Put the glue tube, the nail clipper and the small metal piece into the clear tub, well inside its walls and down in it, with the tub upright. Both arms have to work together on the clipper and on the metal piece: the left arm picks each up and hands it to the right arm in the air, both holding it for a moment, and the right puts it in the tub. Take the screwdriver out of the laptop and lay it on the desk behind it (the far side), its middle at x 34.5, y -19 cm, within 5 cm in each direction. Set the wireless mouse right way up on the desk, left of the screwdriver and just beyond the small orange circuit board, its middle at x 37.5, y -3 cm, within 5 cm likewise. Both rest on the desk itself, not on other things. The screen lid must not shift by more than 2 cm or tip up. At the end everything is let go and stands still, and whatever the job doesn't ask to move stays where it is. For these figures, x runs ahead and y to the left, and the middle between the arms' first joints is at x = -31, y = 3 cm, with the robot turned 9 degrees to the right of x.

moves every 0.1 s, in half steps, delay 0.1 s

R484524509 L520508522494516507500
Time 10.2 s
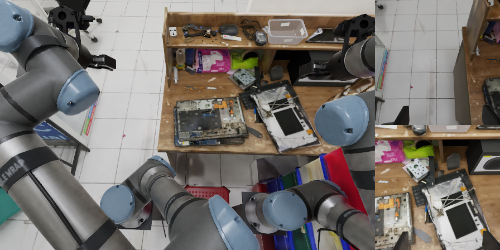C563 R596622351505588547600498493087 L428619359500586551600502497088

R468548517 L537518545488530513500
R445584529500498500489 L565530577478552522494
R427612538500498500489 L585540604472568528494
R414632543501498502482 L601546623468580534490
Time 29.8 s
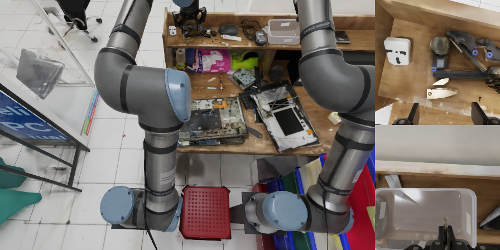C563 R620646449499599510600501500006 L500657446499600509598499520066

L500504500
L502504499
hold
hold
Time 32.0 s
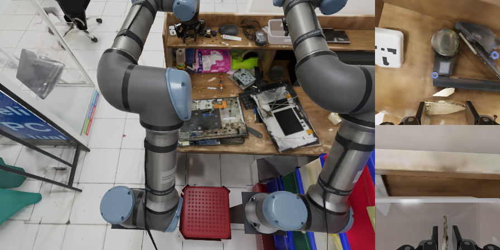C563 R618667451500599511600500500020 L500671447498600508597500524053

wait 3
R500468496 L499468498
R501436493 L501434497
R498392490 L520412490509520494490
R496358491 L538398483517538489490
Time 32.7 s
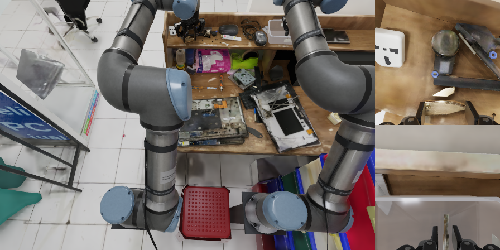C563 R618665450500599510600500500020 L500668447498600508597500524053

R460358480498496512500 L565406470530568479490
R423372468495494526500 L588418461542590470490
R383404456494492539500 L604434452549606466490
R358430447491490549500 L614444446554616463490
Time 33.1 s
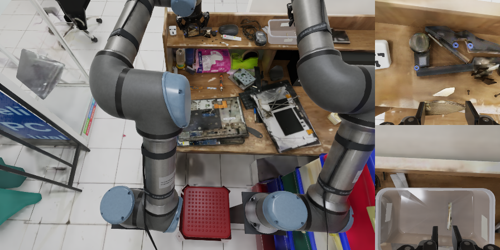C563 R614650448495599509600505501020 L507658444509598517600491500053

R341446443491490553500 L617448443558622462490
R334456439492490555500 L619450442560624461490
R329464437490490556505 L620450439560624461490
R327466438491490558505 L620450439559624459490
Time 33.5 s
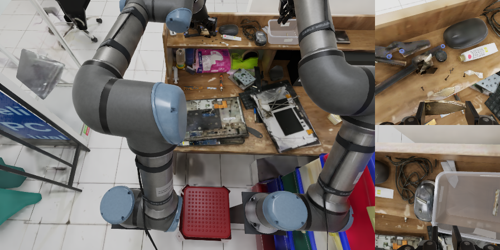C563 R596643442474597505597526504020 L521653438536589527584482450053

R326468436491488558507 L619452437559622459490
R326468436491488558507 L617452438557622460490
R329468437491488558500 L603456444552606464490
R331468438491490558500 L587462453546592469490
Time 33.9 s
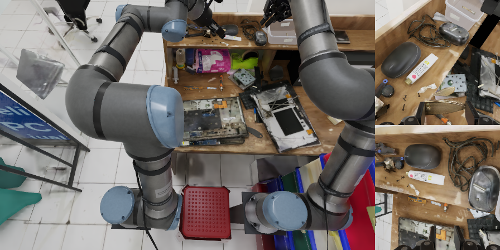C563 R572640434449586498586551507027 L537647429566573519538489408053

R352470447492490550500 L560474467530564479490
R371474452494492543500 L538480481520540486490
R411480466495494530500 L520488490512522491490
R444484477497496519500 L511492496505510496490
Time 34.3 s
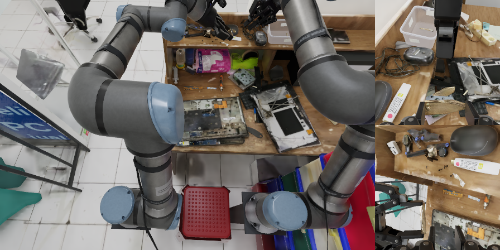C563 R556637428434575493575566507027 L544644426575566510515498401053

R470488488499498509500 L506494498503504497490
R484492493 L502496499
R492492497 L502496499
R497494497
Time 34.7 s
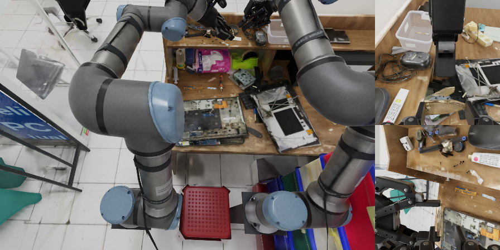C563 R551636426430571492571570507027 L545644425576564508511500401053

R499494498
hold
hold
hold
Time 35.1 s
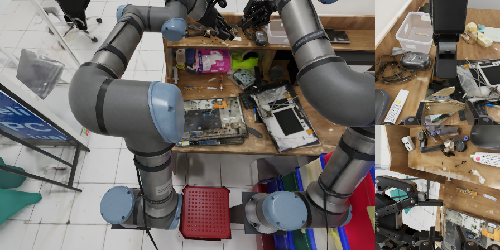C563 R551636426430571492571570508027 L545644425576564509511500401052

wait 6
R483516500
R465532499
R450548498
R438556497
R451542496501500502473
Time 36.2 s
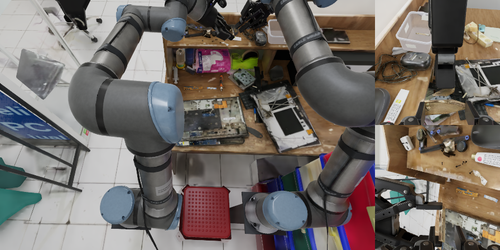C563 R548639426430571492571570508027 L545644425576564509512500401052

R464530497499500503473
R478516498499500503473
R488508498
R493502499500500500487
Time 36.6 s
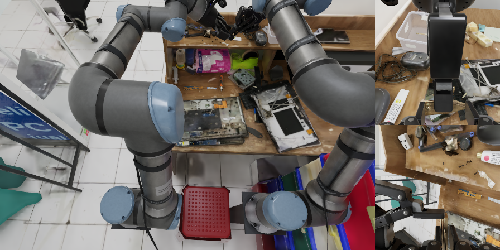C563 R543643426430571492570571508011 L545644425576564509512500401052

R495504498500500500492
R497504497500500500492
R497504497500500500492
R497504497
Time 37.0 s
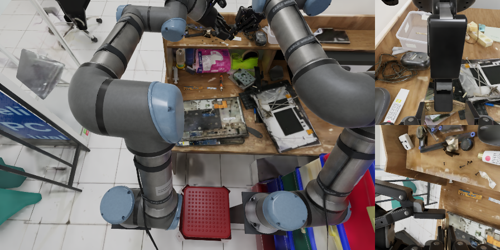C563 R543643426430571493570571508008 L544644425576564509512500401052

R497504497
R497502497
R497502497 L501498502500500500514
R497502497 L501498502500500500514
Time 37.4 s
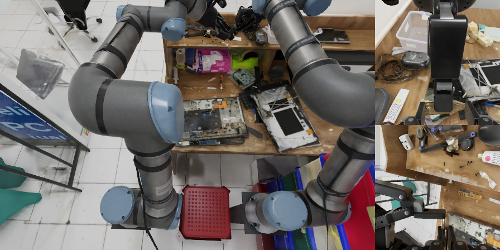C563 R543643426430571493570571508008 L544644425576564509512500401052

R526486505 L478478498500500500514
R554470511499500496492 L453458495500500500514
R597474528503502490492 L416444484500500500511
R632482544505506485492 L388436473
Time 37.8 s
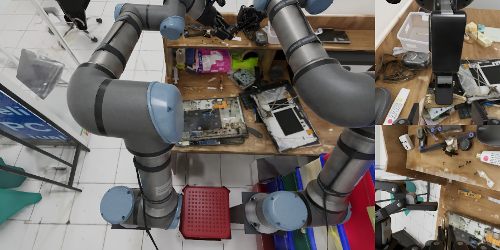C563 R547641427430571493571570508008 L541641425576564509512500401066

R656496556507508480492 L368444460
R670504564506510478492 L357456449
R676510568508510477492 L352466441
R681512570507510475492 L350474437501500497500
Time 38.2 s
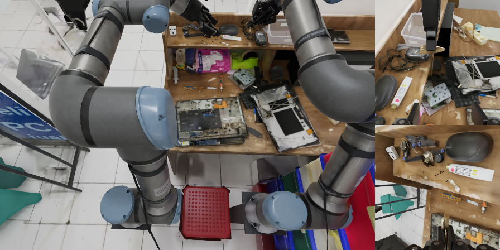C563 R563640433435576496576565507008 L527635421576564509511500401066

R681514570507510475492 L350478433
R683514569507510475492 L350482433
R683518569507510475492 L350482431
R681522570509510475492 L350484431
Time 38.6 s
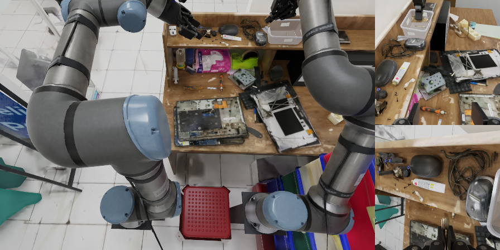C563 R585641441443582502582556506008 L509632414577563509511500401066

R651560560507508480492 L350484431
R619596550506506483492 L350484431499500498500
R570618535504504490492 L350484431
R533628523501502493492 L349484429
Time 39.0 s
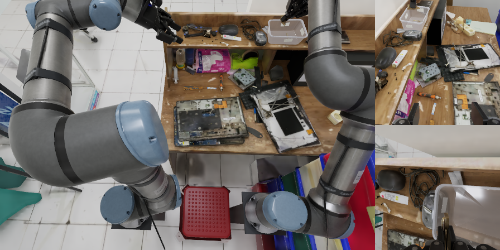C563 R603646449451587506587549504008 L491629406577563509511500401066

R501622514 L350484431499500496500
R480610510 L350484431
R478578504 L368484439
R479548502 L383486445
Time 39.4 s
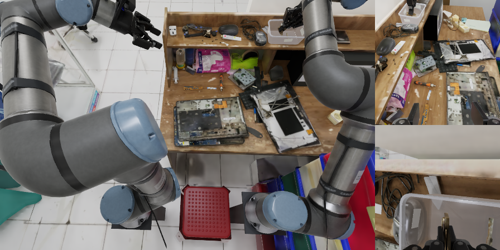C563 R606661451453588507588547504008 L473627398578562509512500401066

R487524501500500500514 L420490461
R492510501500500500514 L449492475
R494504500500500500514 L473496485
R496500500500500500514 L486498493
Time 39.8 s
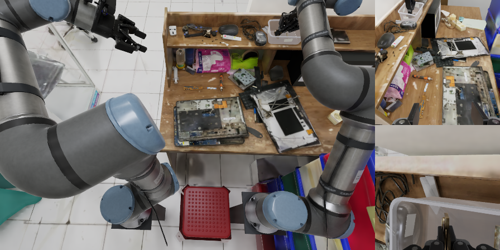C563 R604666451453588507588547504012 L462626393578562509512499401066

R497498499500500500506 L492500497
L497500497
hold
hold
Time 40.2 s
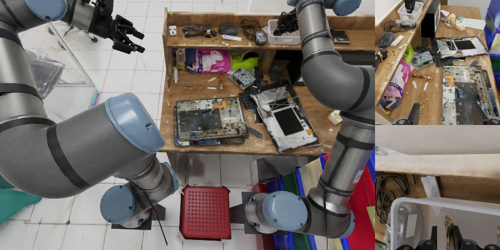C563 R603666451453588507588547504022 L460626392578562509512499401066

hold
R514468499
R529438497
R526394496
R522366496
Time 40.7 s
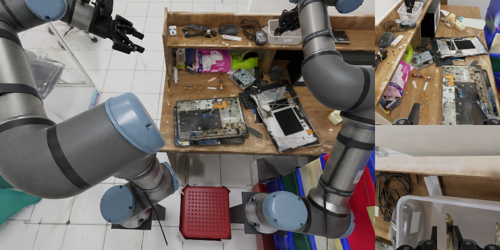C563 R605662451453588507588547504022 L460626392578562509511499401066

R468386496
R416414495
R369452494500500500506
R336476494500500500506
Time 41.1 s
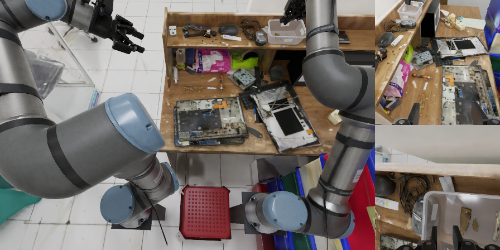C563 R602648451453588507588547504022 L460626392578562509512499401066

R322494496502500499509
R315508496500500500509
R327516498494526496505
R342520498486552491505
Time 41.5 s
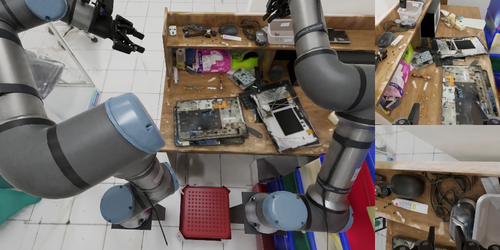C563 R582646450454588507589546503029 L460626392578562509511499401066

R366522499477588485500
R386524500468614480500
R401526501463632478500
R413526502460644475500
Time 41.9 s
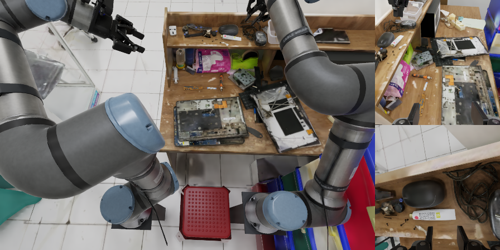C563 R564649450462592512587540472032 L460626392578562509511499401066

R422528503460648475500
R426528504459652473500
R428528503458654471500
R428532503458654471500
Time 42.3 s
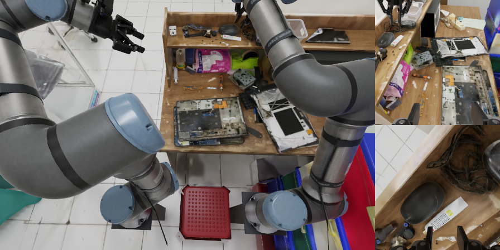C563 R555651450480597513558523422032 L460626392578562509511499401066

R436530502462638474500
R442528501467622477500
R460520501476586484500
R475516501485556489500
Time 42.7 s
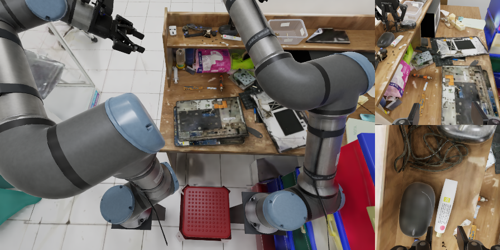C563 R547654450496600504507505400032 L460626392578562509511499401066

R486512501493530492500
R494508500496514495500
R496508501499506498500
R498506501
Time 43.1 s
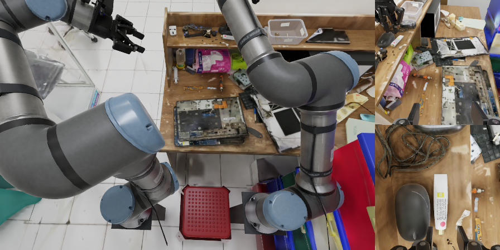C563 R545655450500600500489500401032 L460626392578562509511499401066

R498506501
R499506503
R500504500
hold
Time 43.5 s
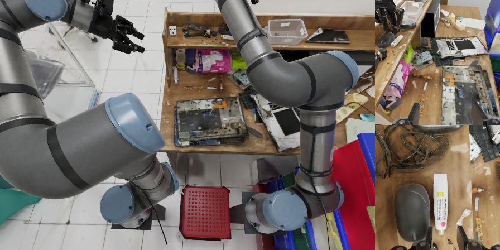C563 R545656451500600500488500401032 L460626392578562509511499401066

hold
hold
hold
hold
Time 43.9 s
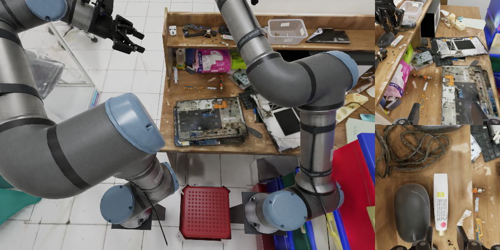C563 R545656451500600500488500401032 L460626392578562509511499401066

R500496500
R500496500
R524506490
R548516481
R567526473
R577536467
R566542471
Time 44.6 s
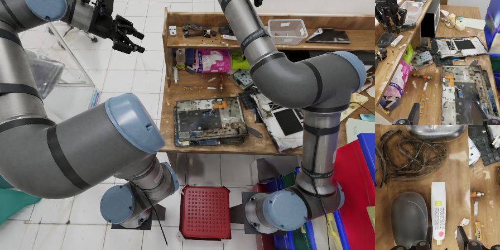C563 R549658449500600500489500401032 L460626392578562509511499401066

R549546478
R532548487
R519550493
R509550496
